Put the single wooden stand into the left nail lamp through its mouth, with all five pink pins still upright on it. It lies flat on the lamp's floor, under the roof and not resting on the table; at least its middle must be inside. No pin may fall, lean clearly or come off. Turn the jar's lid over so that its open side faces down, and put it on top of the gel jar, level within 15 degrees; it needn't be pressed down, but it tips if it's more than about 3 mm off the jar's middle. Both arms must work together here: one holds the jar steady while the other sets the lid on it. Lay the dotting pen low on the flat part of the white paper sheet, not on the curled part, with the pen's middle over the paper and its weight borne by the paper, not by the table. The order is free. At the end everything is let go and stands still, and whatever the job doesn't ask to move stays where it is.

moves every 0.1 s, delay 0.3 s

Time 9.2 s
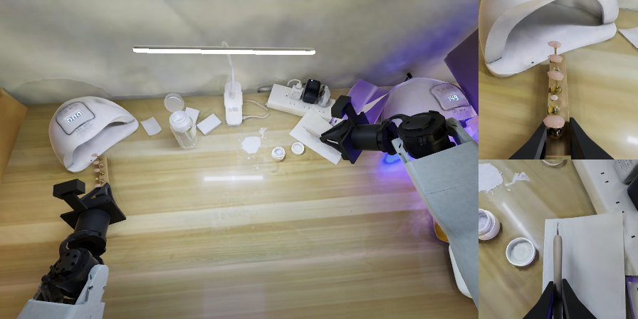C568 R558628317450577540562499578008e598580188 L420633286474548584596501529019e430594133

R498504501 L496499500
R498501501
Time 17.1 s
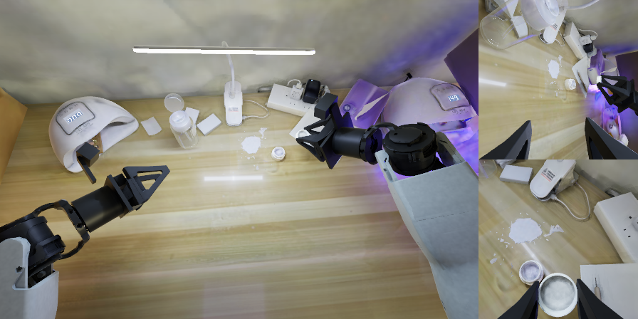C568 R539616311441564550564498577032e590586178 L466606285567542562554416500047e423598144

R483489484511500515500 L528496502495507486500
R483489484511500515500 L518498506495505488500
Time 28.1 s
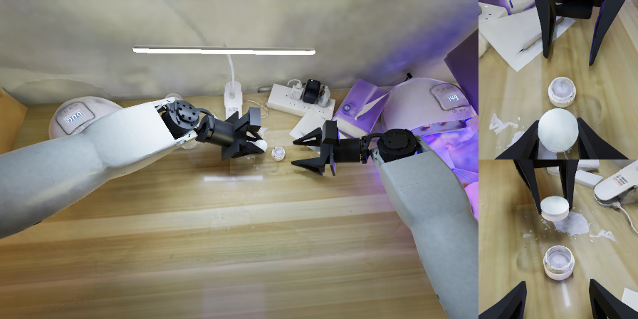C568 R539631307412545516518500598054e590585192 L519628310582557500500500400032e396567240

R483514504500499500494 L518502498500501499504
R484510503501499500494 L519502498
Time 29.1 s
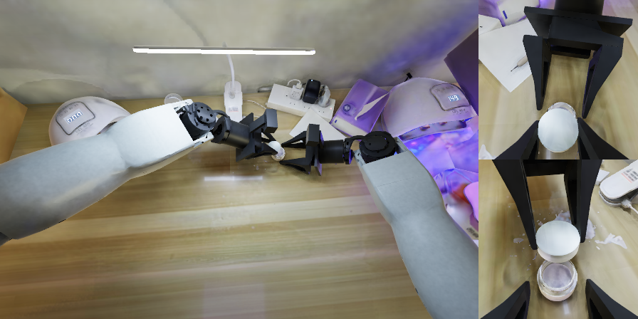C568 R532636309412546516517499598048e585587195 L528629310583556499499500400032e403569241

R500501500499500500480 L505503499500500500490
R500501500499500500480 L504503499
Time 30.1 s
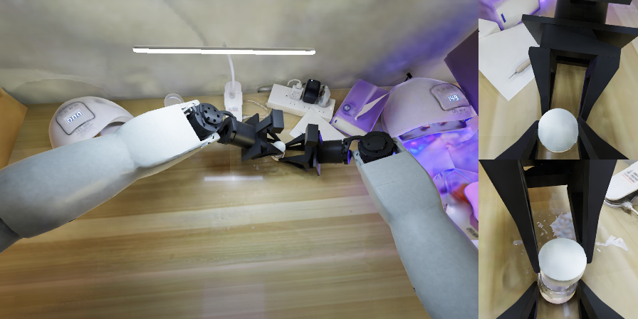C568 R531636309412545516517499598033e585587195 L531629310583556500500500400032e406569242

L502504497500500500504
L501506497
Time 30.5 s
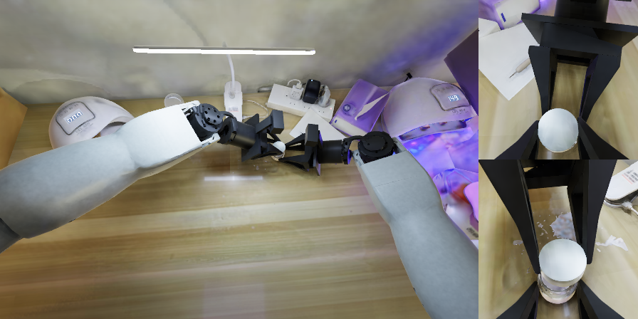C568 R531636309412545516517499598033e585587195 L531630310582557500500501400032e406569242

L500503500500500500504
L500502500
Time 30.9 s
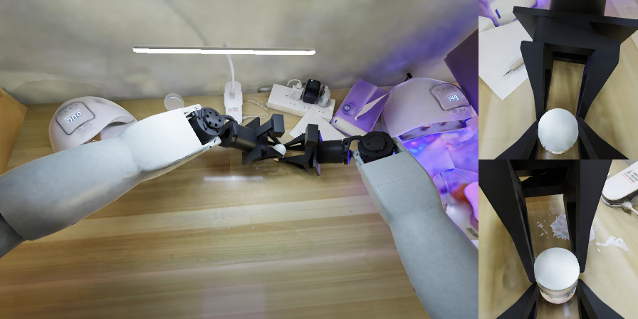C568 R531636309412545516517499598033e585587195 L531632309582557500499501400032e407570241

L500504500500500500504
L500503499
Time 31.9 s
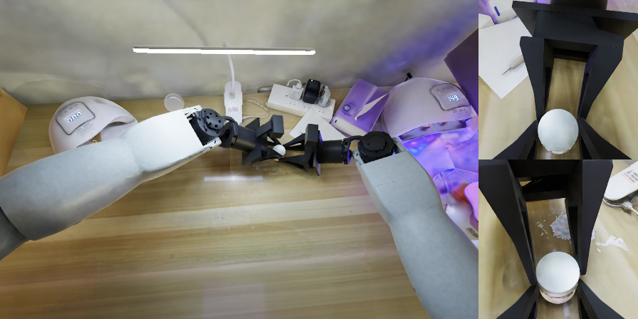C568 R531636309412545516517499598033e585587195 L532633309583556500499501400034e408570241

hold
hold
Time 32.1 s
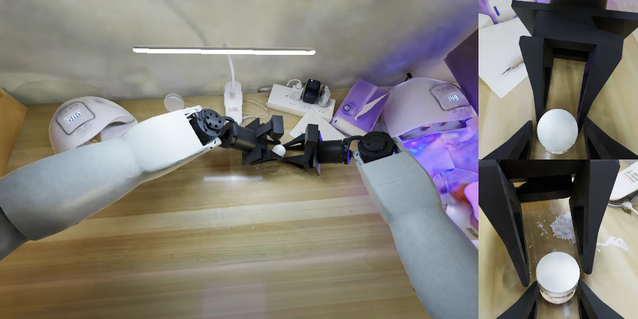C568 R531636309412545516517499598033e585587195 L532633309583556500499501400044e408570241

R500500500500500500517 L496495501
R500500500500500500517 L492490501
R507495499500500500511 L487482500
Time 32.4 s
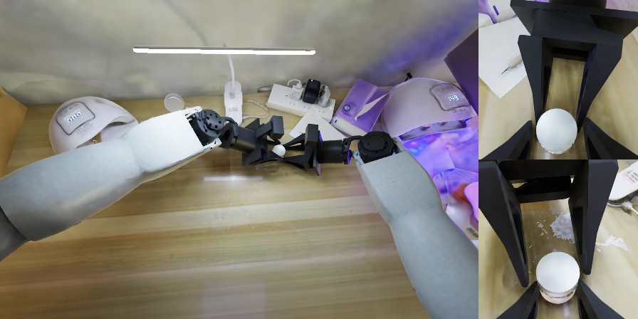C568 R531636309412545516517499598033e585587195 L532633309583556500499501400044e408571241

R513489497 L480479501
R512492498 L482485505
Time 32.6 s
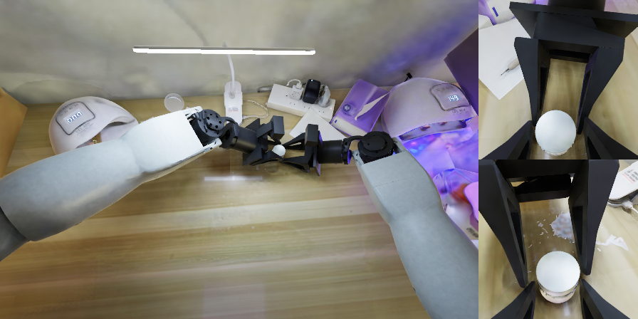C568 R531637309412545516517499598038e585587195 L532633309583556500499501400044e408571241

R518484496 L485483502
R520477490 L487479495
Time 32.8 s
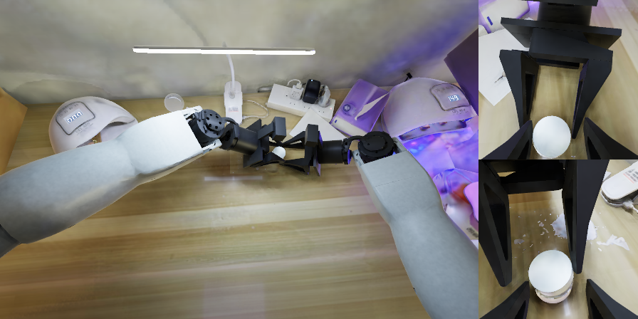C568 R531637309412545515517499599049e585587195 L532630306583556498497501400044e406570241

R519477488 L491477492
R518482491 L491484496
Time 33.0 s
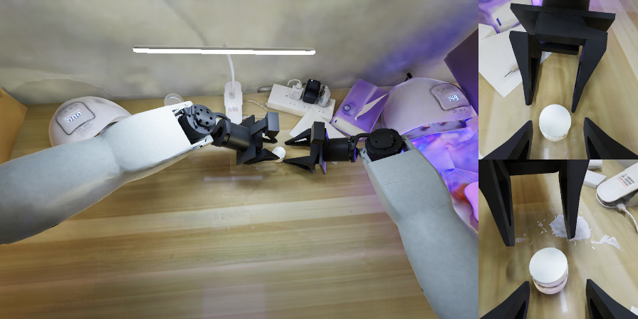C568 R535633309412546516517498599049e587586194 L527626307582557500499502400044e400569241

R508491494 L492494501
R501498496 L495497503
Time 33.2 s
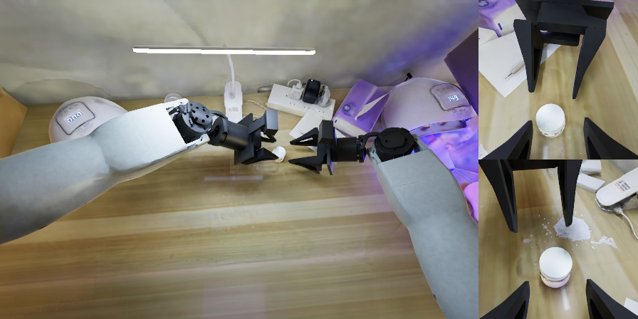C568 R538629307412545516517498599049e590585192 L527622305583556499498501400044e398568240

R499500498 L498498503
L499497503
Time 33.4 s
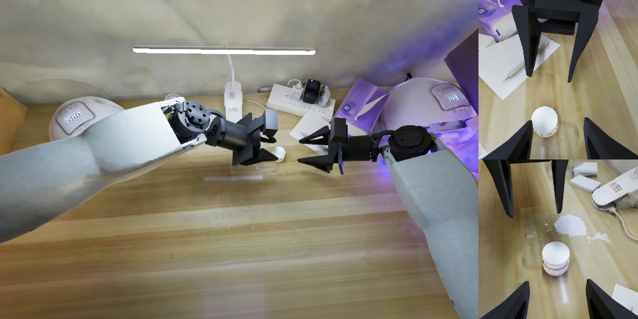C568 R542625306413546516517498598049e593583191 L526620304583556499498501400044e396567240

L498498502
L498499501
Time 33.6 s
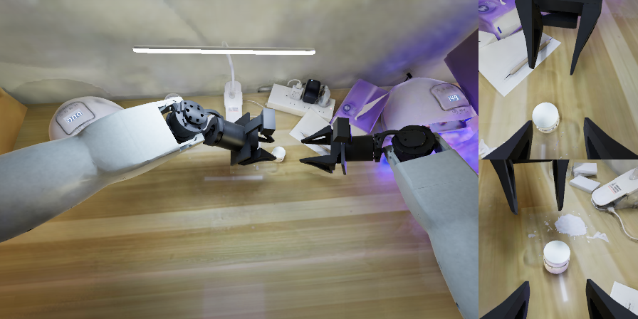C568 R542625306413546516517498598049e593583190 L525620304583556499498501400044e395567240

hold
hold
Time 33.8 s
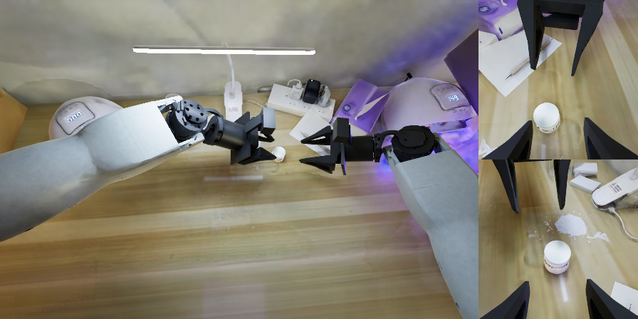C568 R542625306413546516517498598049e593583190 L525619304583556499498501400044e395567240

hold
hold
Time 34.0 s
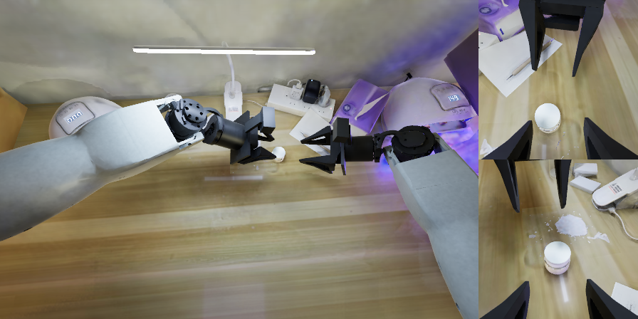C568 R542625306413546516517498598049e593583190 L525619304583556499498501400044e395567240

hold
hold
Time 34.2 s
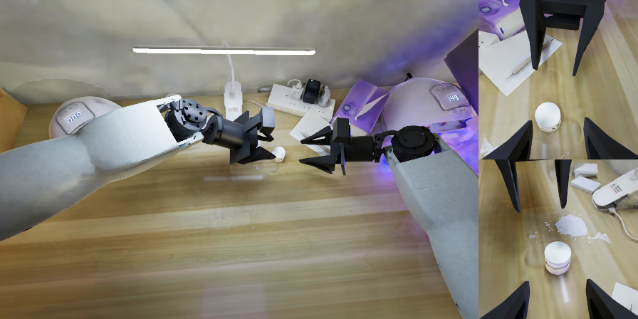C568 R542625306413546516517498598049e593583190 L524619304583556499498501400044e395567240

hold
hold
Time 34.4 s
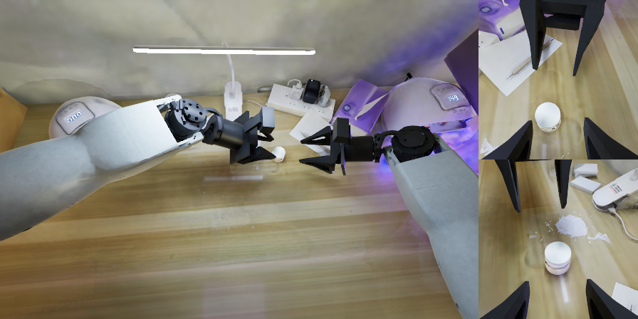C568 R542625306413546516517498598049e593583190 L524619304583556499498501400044e395567240

hold
hold
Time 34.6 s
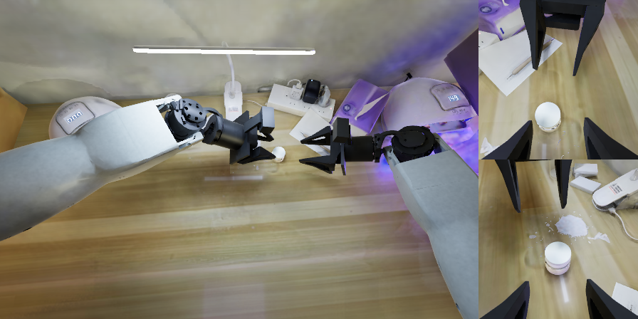C568 R542625306413546516517498598049e593583190 L524619304583556499498501400044e395567240

hold
hold
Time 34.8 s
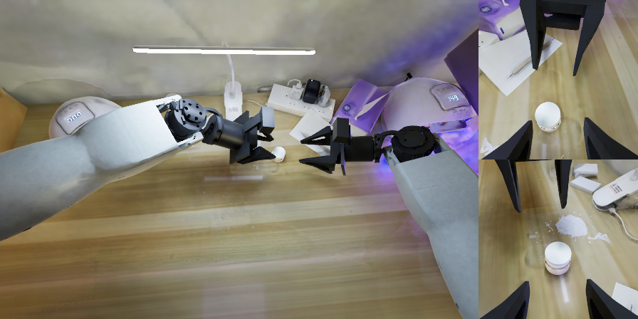C568 R542625306413546516517498598049e593583190 L524619304583556499498501400044e395567240

hold
hold
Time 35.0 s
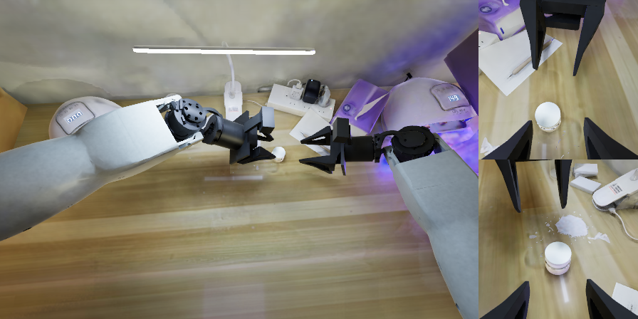C568 R542625306413546516517498598049e593583190 L524619304583556499498501400044e395567240

hold
hold
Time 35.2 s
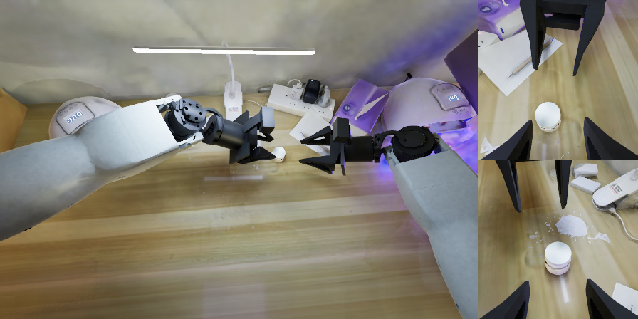C568 R542625306413546516517498598049e593583190 L524619304583556499498501400044e395567240

done
